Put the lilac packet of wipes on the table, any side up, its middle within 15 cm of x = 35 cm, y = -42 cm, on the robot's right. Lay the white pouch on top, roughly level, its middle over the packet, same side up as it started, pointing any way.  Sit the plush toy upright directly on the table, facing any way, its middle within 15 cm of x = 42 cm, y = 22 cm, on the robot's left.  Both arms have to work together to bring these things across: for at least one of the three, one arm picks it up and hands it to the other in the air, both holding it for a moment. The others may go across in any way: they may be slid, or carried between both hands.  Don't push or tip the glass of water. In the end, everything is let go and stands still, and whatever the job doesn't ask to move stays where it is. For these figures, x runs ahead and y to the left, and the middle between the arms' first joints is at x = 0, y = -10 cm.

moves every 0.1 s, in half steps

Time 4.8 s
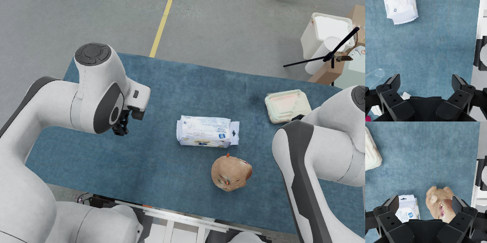C569 R581675298499600502480502402085e557592180 L458677321500600499480499402085e434592205

R506508487503498516500
R511516473504498532500
R520520464505498540500
R516518466507496537500
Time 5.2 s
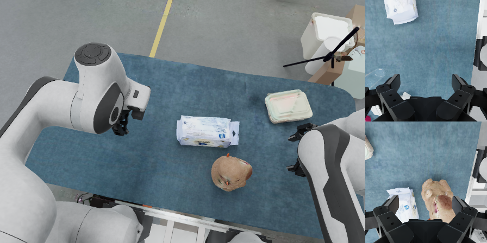C569 R584678293477597505481500402085e560593178 L458677321500600499480499402085e434592205

R507520474507496537500
R505524475505498538500
R501528482505498538500
R497530486505496538500
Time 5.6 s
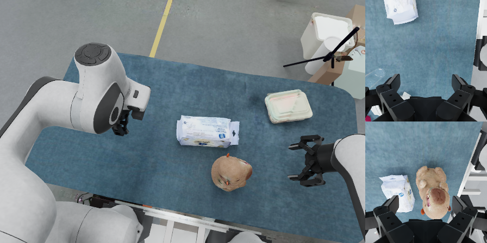C569 R584683287452587508483499402085e565593179 L458677321500600499480499402085e434592205

R494532491507496537500
R491534494505498536500
R489536496505498536500
R487538496505496538500
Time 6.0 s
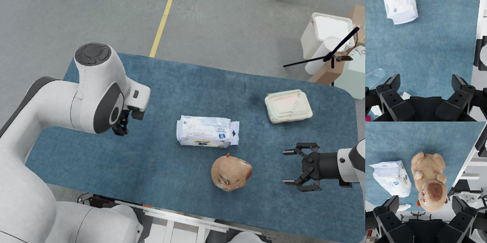C569 R582690285430571510485499401085e572590188 L458677321500600499480499402085e434592205

R489538498507498537500
R491536498507498537500
R489536498505496538500
R491536498505496538500
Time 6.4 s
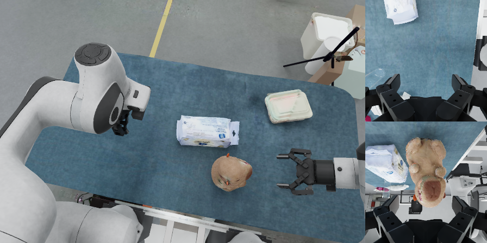C569 R579697284415551511487499401085e579586203 L458677321500600499480499402085e434592205

R494536501504498534500
R496530501505498528500
R496522501504498522500
R498510502502500512500
